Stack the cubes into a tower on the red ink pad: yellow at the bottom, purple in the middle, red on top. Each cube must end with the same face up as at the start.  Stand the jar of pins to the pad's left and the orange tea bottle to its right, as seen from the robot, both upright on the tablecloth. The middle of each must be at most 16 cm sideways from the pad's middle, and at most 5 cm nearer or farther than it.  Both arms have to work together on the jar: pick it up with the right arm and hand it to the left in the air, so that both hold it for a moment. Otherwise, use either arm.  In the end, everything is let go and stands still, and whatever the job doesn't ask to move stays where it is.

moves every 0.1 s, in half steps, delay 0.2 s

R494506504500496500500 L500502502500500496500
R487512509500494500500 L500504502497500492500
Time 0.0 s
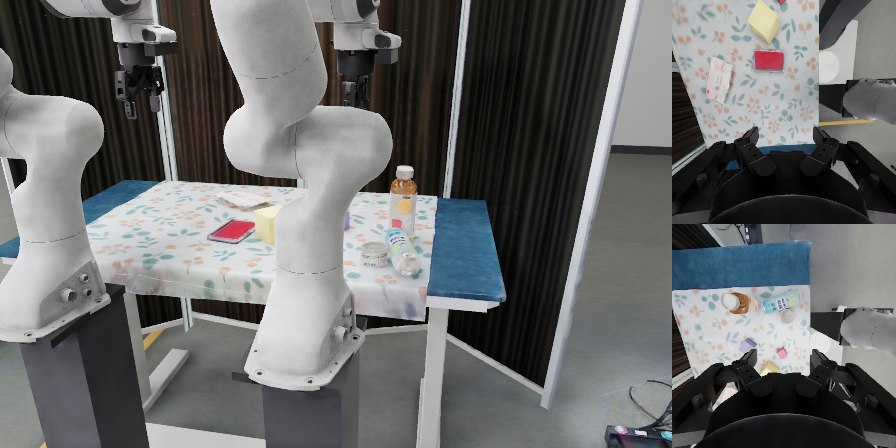C522 R511556521500600500475500403085e482470407 L389554554498600502472501404085e360470437

R471528520500486500500 L498508506495500482500
R460538529500482500500 L499512510492498474500
R452544533500478500500 L499516516492498466500
R452544533500478500500 L501516516490498465500
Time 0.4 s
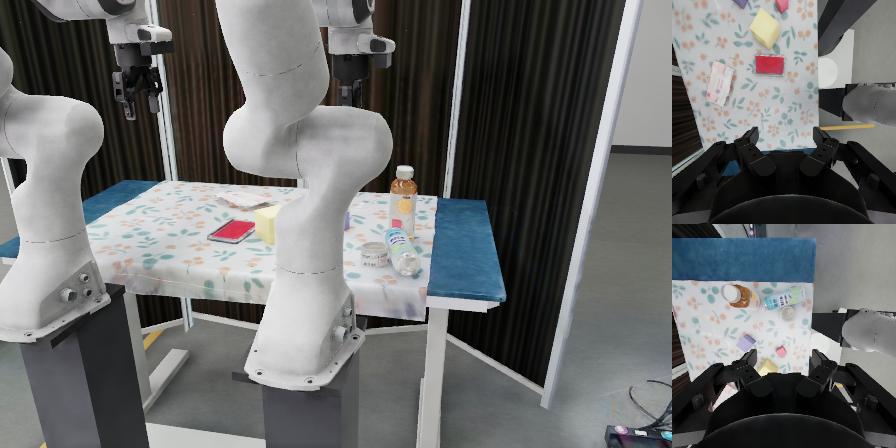C522 R507559523501600500483500402085e483469409 L389555554506600499473501404085e359470439

R452544531502478502500 L501516516490498465500
R452546533502478502500 L501514516490498463500
R454546531500478500500 L501514516491498462500
R454546533500478500500 L499514516491500462500
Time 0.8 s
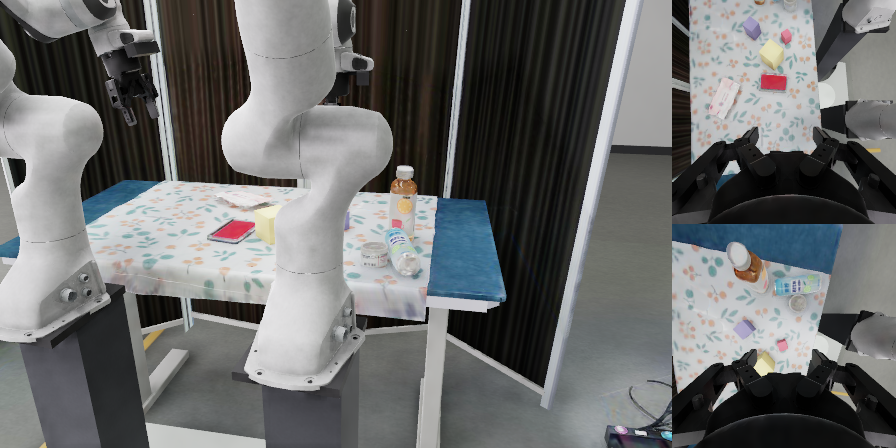C522 R497568529500600500499500400085e486466417 L388558557531595493476501403085e356468445

R452546533500476500500 L499514516490500463500
R452546533500476502500 L499512516490498463500
R452546533500478500500 L499512518491498462500
R454544535500478502500 L499512516491498462500
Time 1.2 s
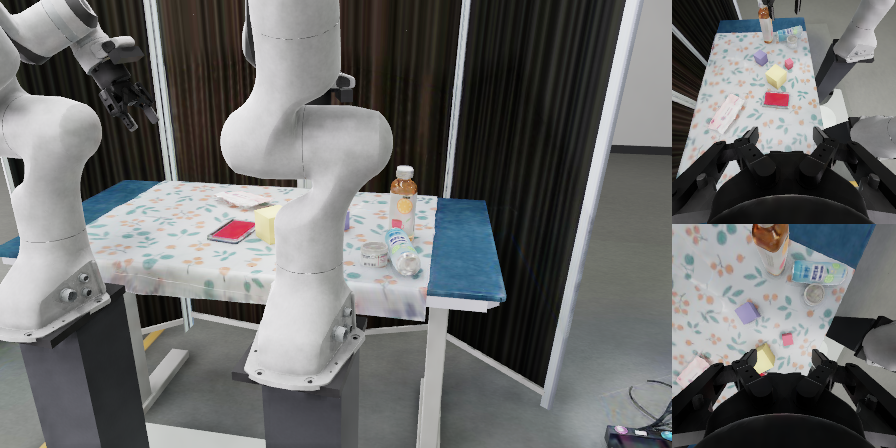C522 R488578535501600500516500401085e488463428 L388561559555583487477500403085e353465455

R454546533500478500500 L499514518491498462500
R456546531500478500500 L497514518492500464500
R454548531500478500500 L499514518492500464500
R456550531500478500500 L497514518491498462500
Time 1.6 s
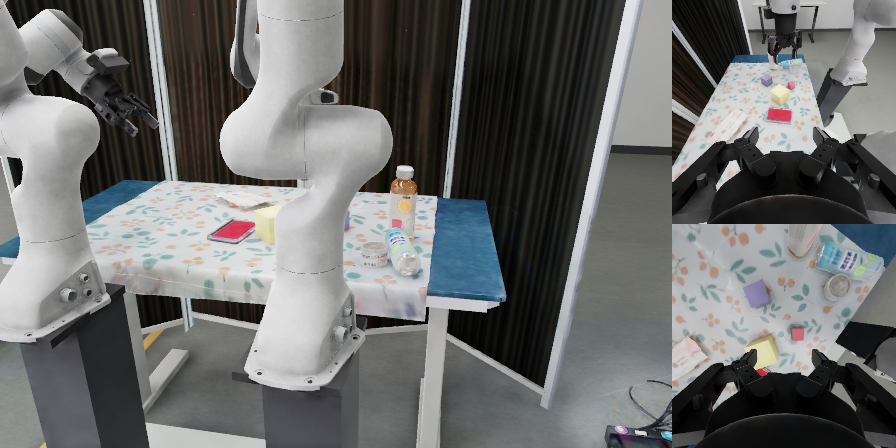C522 R478587542500600500532500405085e488462442 L387564562575564484479500402085e354464469

R460548531502478500500 L495514520494498464500
R466544526502480500500 L497512516496498468500
R475530518500486500500 L497506514496500476500
R481524515500488500500 L499504510497498482500
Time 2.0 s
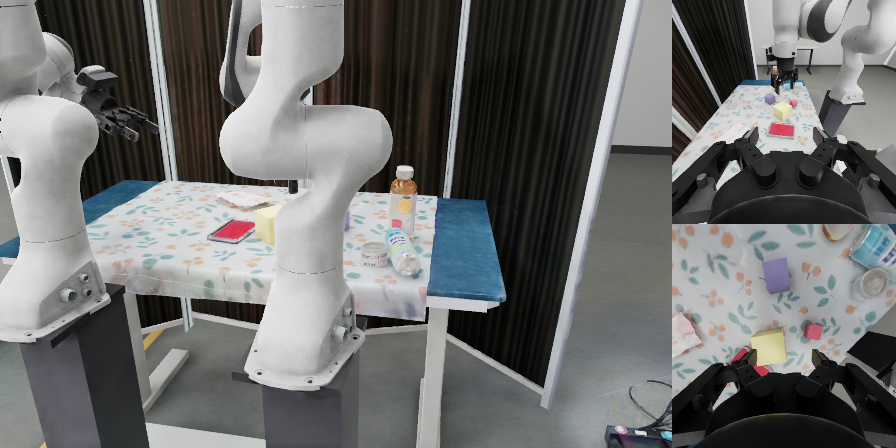C522 R469597547500600500547500412085e486463455 L387567565589542482480500402085e359464488

R483522515500490500500 L497502508497498486500
R485524511500492500500 L498504506499498488500
R489522509500492500500 L498504506499500490500
R493514509500494500500 L498504506497500492500
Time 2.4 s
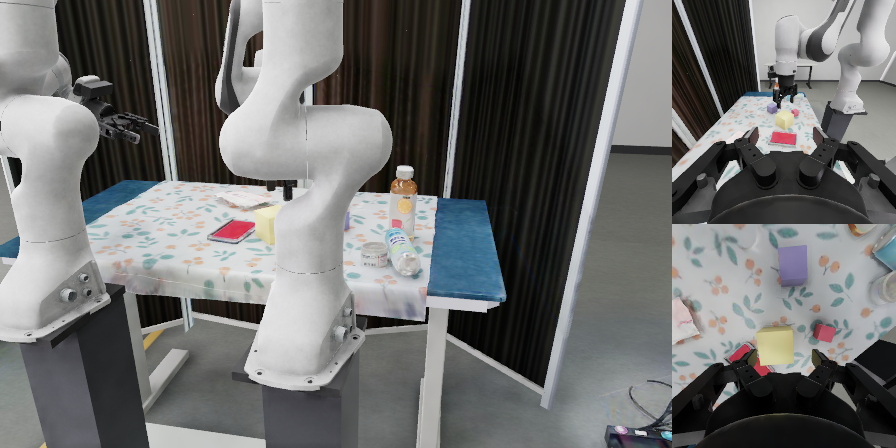C522 R465602550500600500554500416085e485465462 L386568566593531482481500402085e364467499

R492512507500496500500 L498502504
R492512507500496500500 L498502504500500494500
R494514506502494500500 L500500504500500494500
R494516504 L498502506500500494500
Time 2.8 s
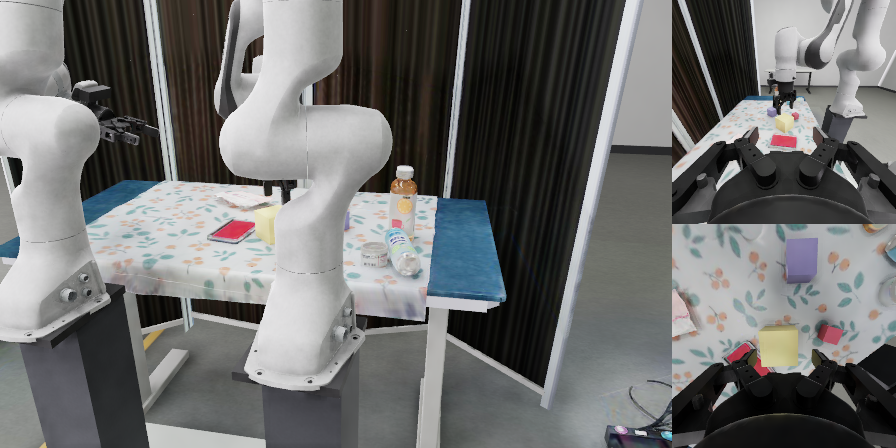C522 R464605551500600500557500418085e485466466 L386569567595526482481499402085e365469505

R496512504500496500500 L500504506
R498506502
hold
hold
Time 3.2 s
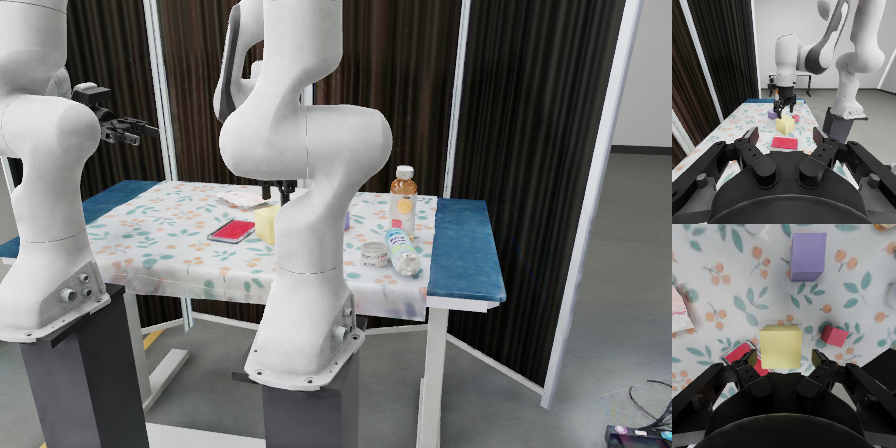C522 R463607551500600500560500420085e485466468 L386569567595523481481500402085e366470507

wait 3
R496512502
R492522503500498500500
R492536503
R494536502
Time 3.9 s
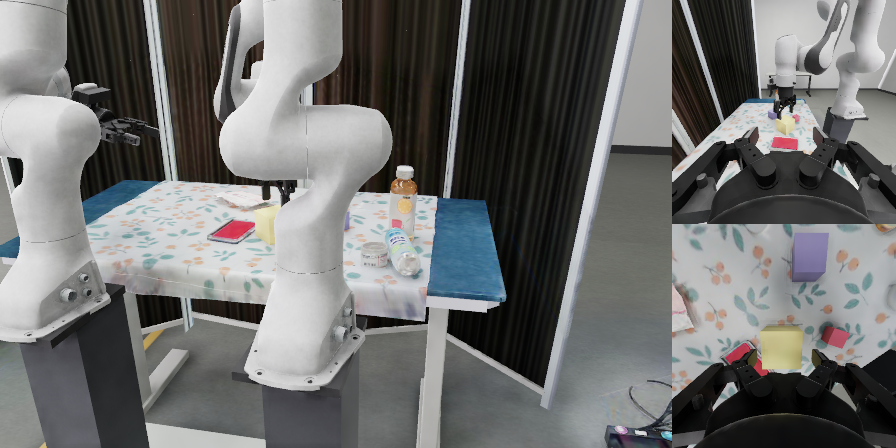C522 R463608552500600500560500420085e485467469 L386569568596523482481500402085e366470507

R498530502
R498522504
R498518502
R498512502
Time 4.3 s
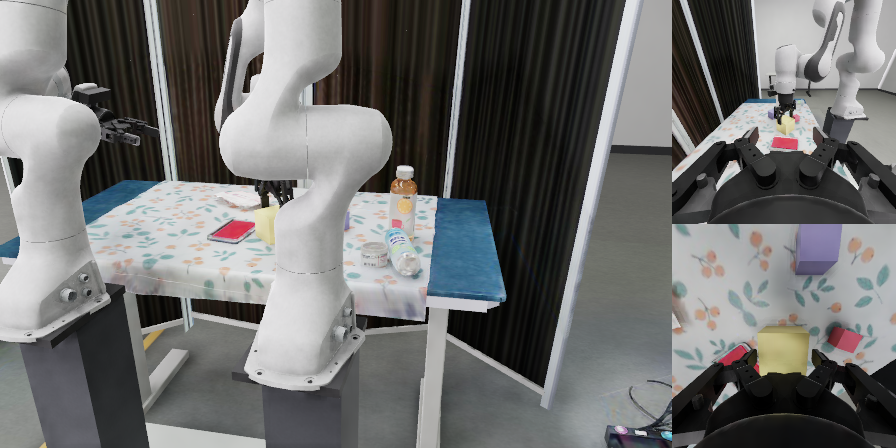C522 R462615552500600500561500421085e484469475 L386569568596523482481500402085e366470507

R498510502
R500510502
R500516500
R500518500
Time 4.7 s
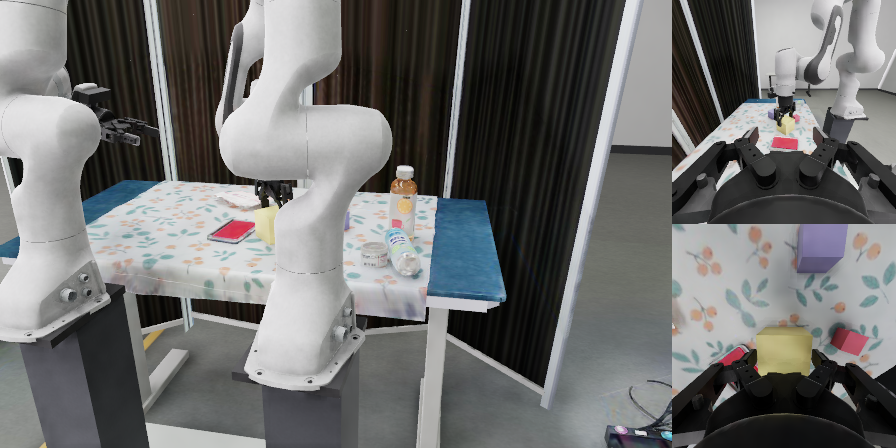C522 R462618552500600500561500421085e484470478 L386569568596523482481500402085e366470508

R498510502502498500460
R498502502502498500460
R500498502500500500460
R500498500500500500460
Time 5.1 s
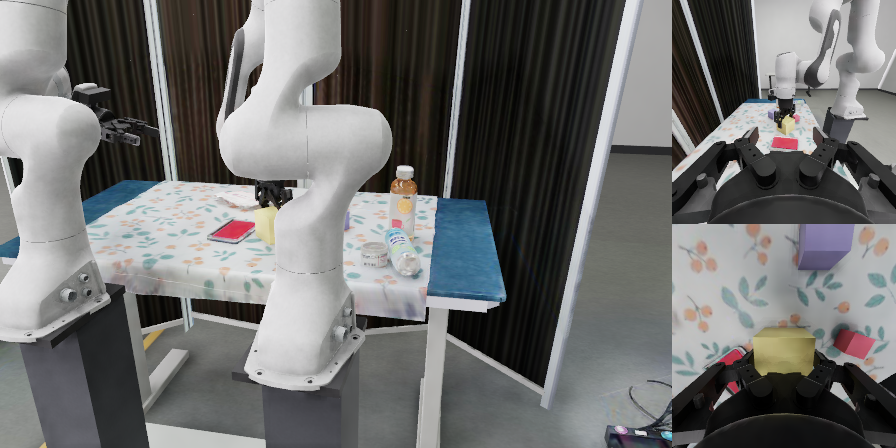C522 R462620552500600500561500421078e484472480 L386569568596523482481500402085e366470508

R500498500500500500460
R500500500500500500460
R500500500500500500460
R500490500
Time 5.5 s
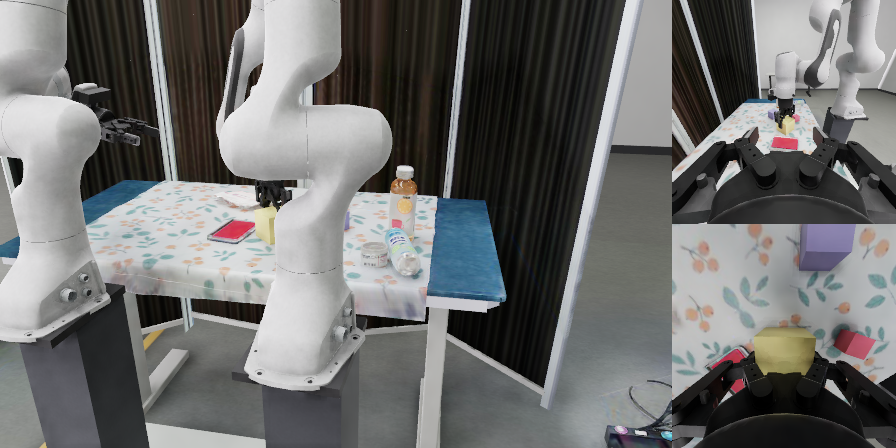C522 R462620552500600500562500421069e484471479 L386569568596523482481500402085e366470508

R500482500
R494456500500494500490
R484436501500488500490
R460438507500478500490
R443456510500470502490
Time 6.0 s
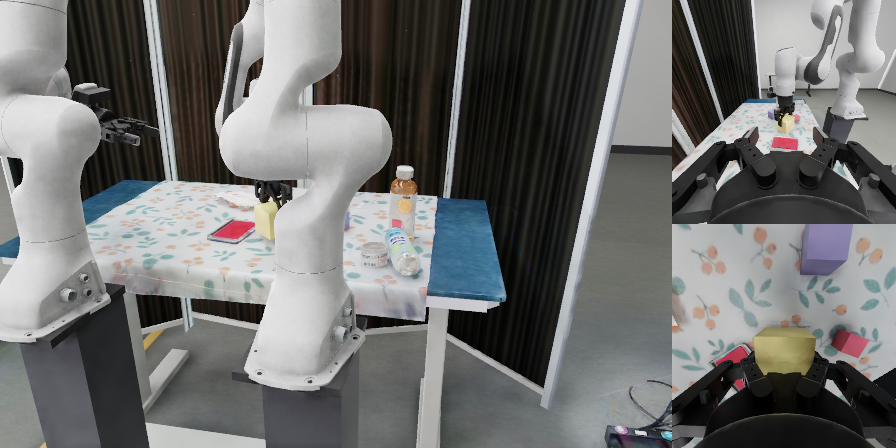C522 R461615553500600500564500423069e484470477 L386569568596523482481500402085e366470508

R458484507500480502490
R460494509500480502490
R451496513500470500490
R453496513500480500490
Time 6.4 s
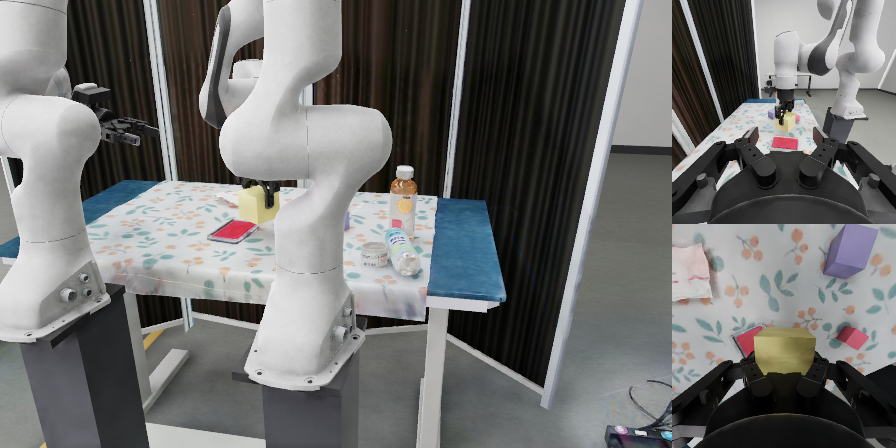C522 R452607554500600500577500436069e482468472 L386569568596523482481500402085e366470508

R458502509498484500490
R473508510500480498490
R459510511500478500490
R470506506500488500490
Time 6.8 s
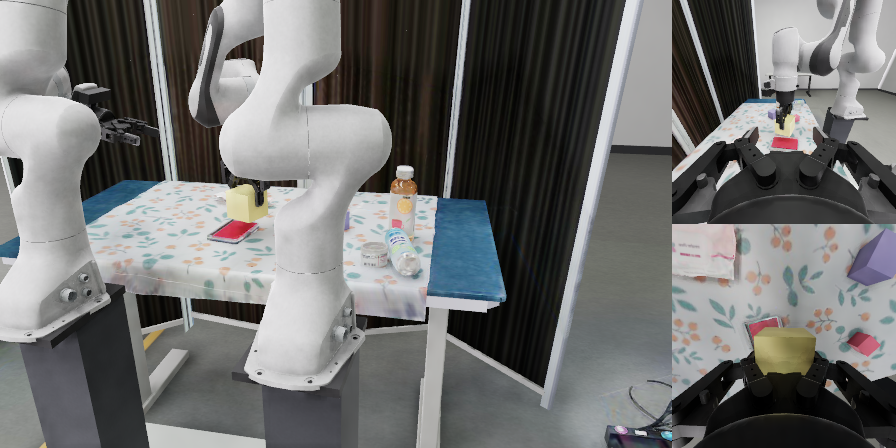C522 R444607556500600500586500449069e481469475 L386569568596523482481500402085e366470508

R486508505500492500490
R492512505500490500490
R484516505500488500490
R486514505502492500490
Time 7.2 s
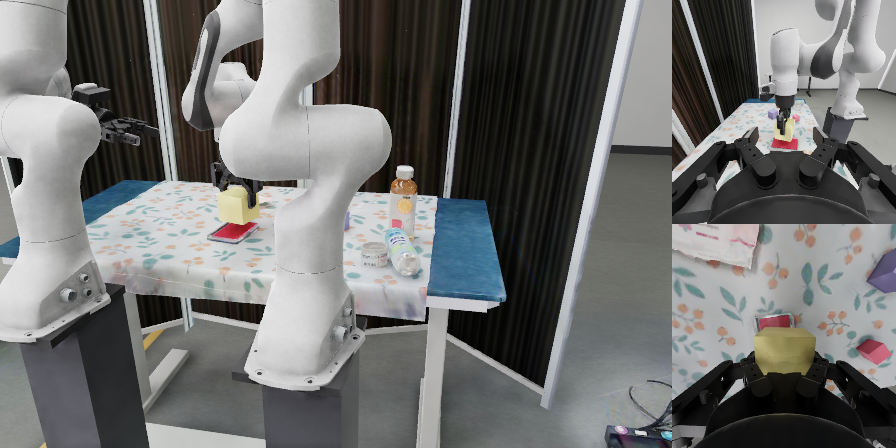C522 R439610558500600500591500458069e479471478 L386569568596523482481500402085e366470508

R488508505502494500490
R490506503502494500490
R494510502500494500490
R496512502500494500490
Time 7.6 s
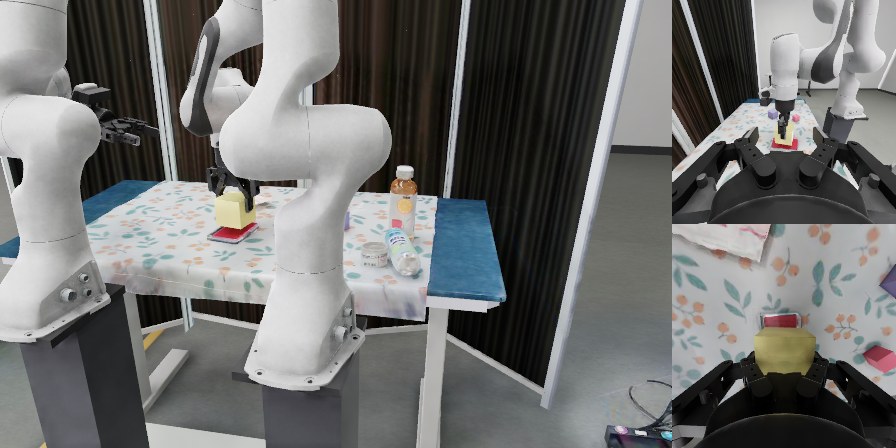C522 R436612558500600500593500464069e479473481 L386569568596523482481500402085e366470508

R498512502500494502490
R498504504
hold
R498496500
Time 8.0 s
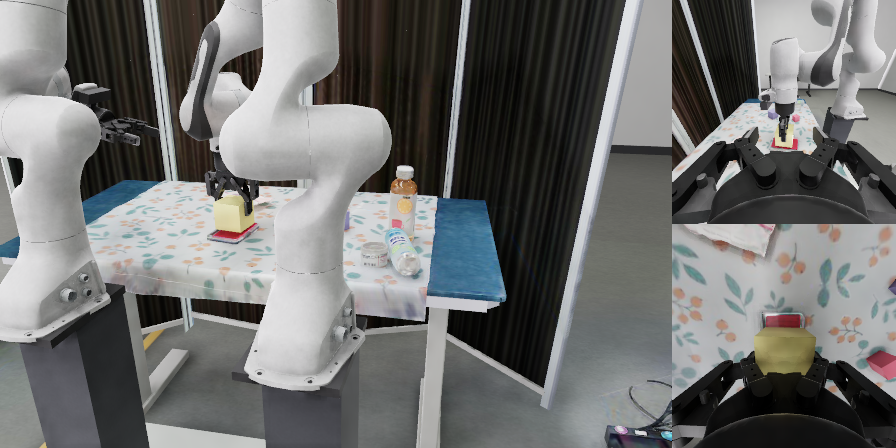C522 R436615558500600500595500468069e478474483 L386569568596523482481500402085e366470508

R496496498
hold
hold
hold
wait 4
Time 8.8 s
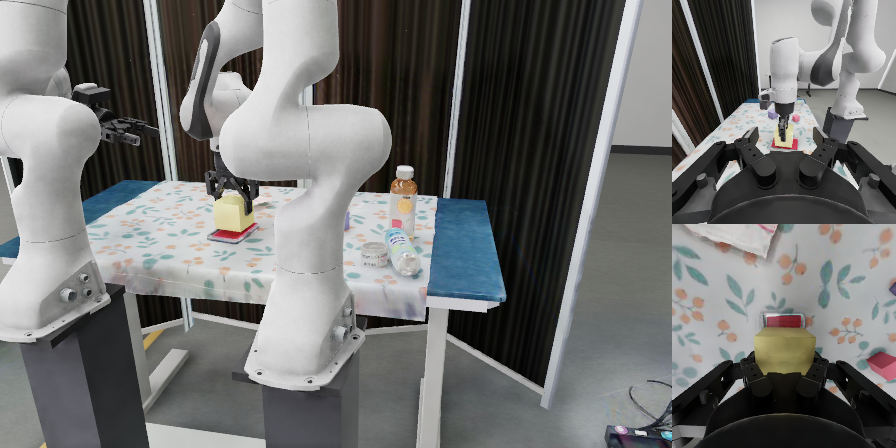C522 R436614559500600500595500468069e478474483 L386569568596523482481500402085e366470508

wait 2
R500508500
R500514500
R500518502
R500512504
R500506504
R500504502
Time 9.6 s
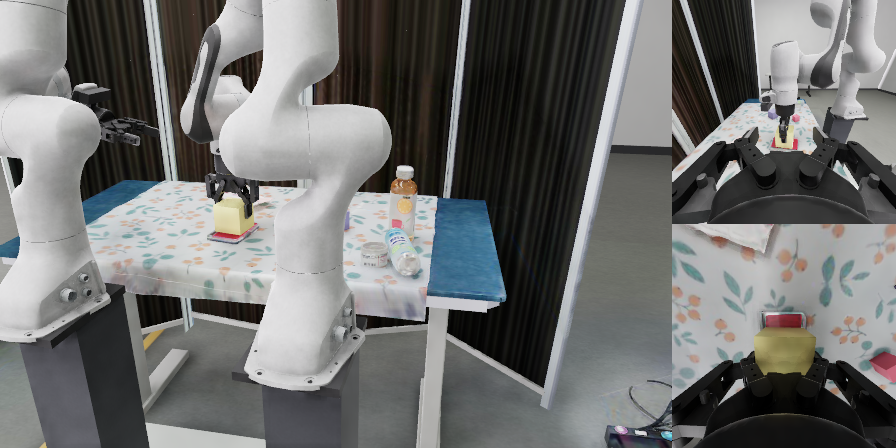C522 R436616558499600500595501468069e478475484 L386569568596523482481500402085e366470508

R502504502500500498516
R502502502500500498516
R500502502500500498516
R500502502500500498512
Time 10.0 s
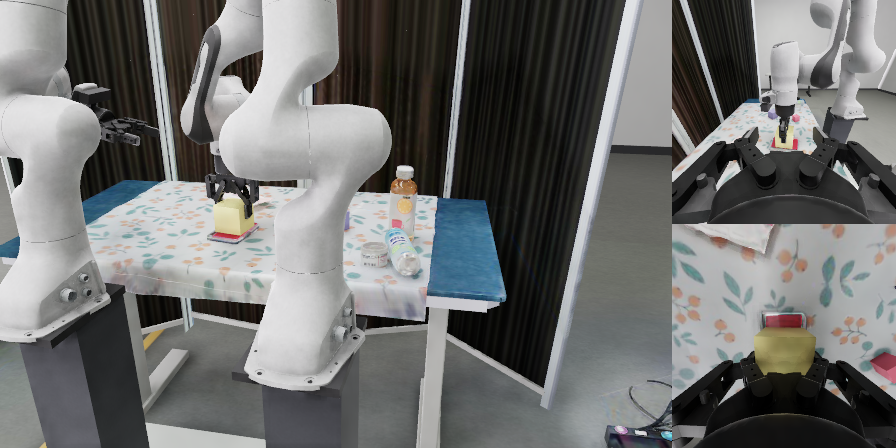C522 R436616558499600500595501468071e478475484 L386569568596523482481500402085e366470508

hold
R502504502
R502504502
R502504502
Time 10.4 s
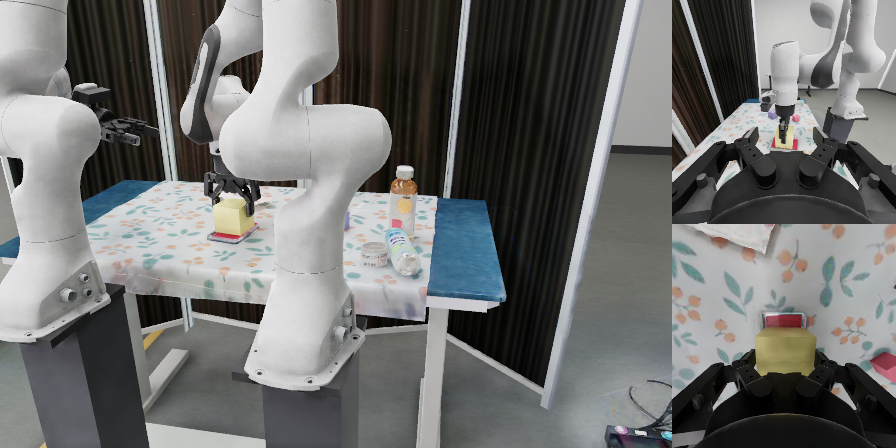C522 R435616558500600500595500468085e478475484 L386569568596523482481500402085e366470508

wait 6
R500492500
R500484500
R502458500
R504438498500502502500
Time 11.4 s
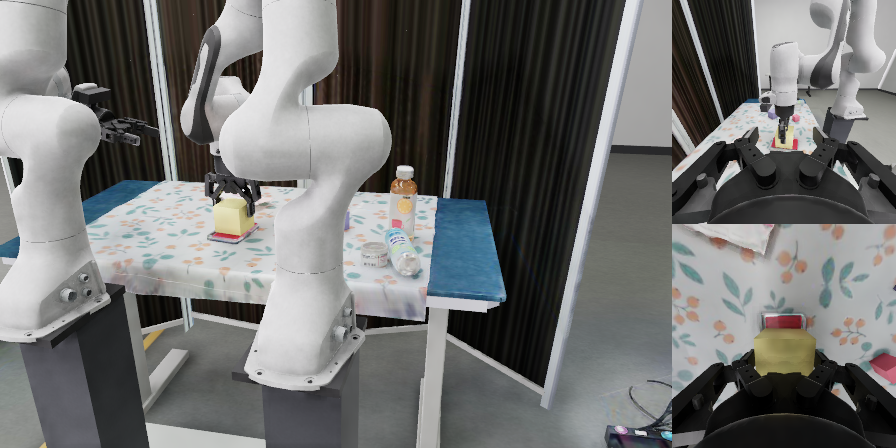C522 R436616559500600500595500468085e478475484 L386569568596523482481500402085e366470508

R528432500500508502500
R552442501500512502500
R568462503498512500488
R567474506498512500488
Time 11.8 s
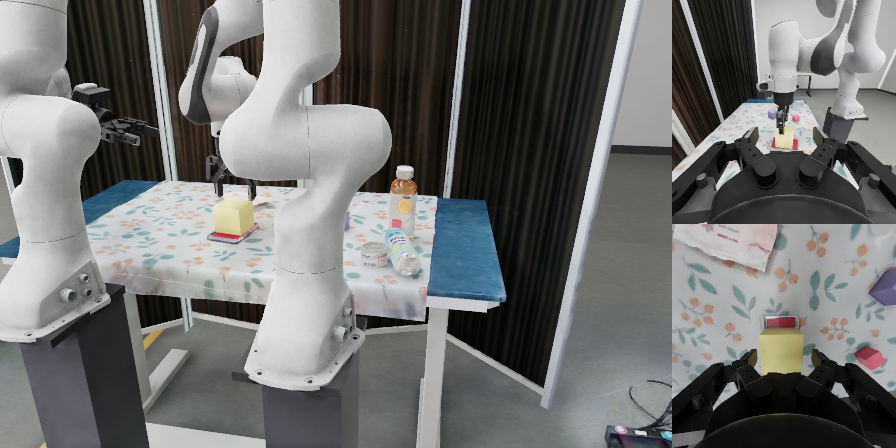C522 R439605559500600501593500464085e480470477 L386569568596523482481500402085e366470508

R563482506500512500491
R565486506500512502500
R567488506500514502500
R567490506500514502500
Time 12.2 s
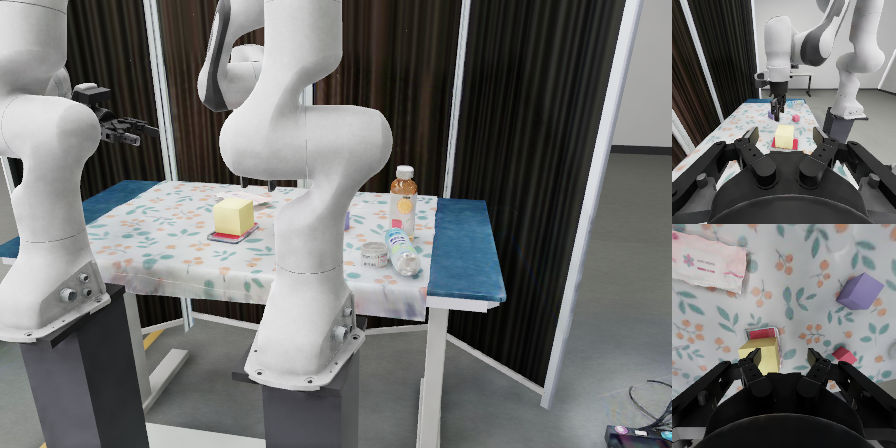C522 R453600561501600500589499455073e483468471 L386569568596523482481500402085e366470508

R567494506500512500500
R567498506500512500500
R565502508500512502500
R567502508500512502500
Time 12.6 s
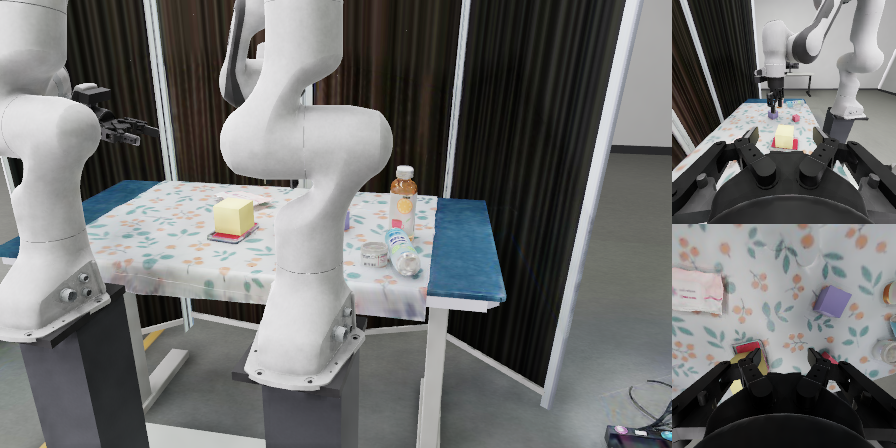C522 R467598563500600500584500446073e486467469 L386569568596523482481500402085e366470508

R567508508500512502500
R565510508500512500500
R561518510500512500500
R563520512502512500500
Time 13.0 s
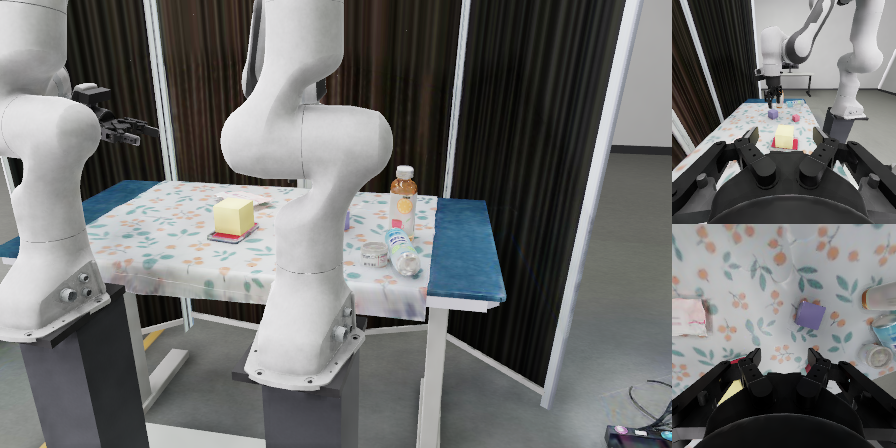C522 R481599565500600500579500438073e489467470 L386569568596523482481500402085e366470508

R539514507502506500500
R530516504500506500500
R524518504500508502500
R537524508500508502500
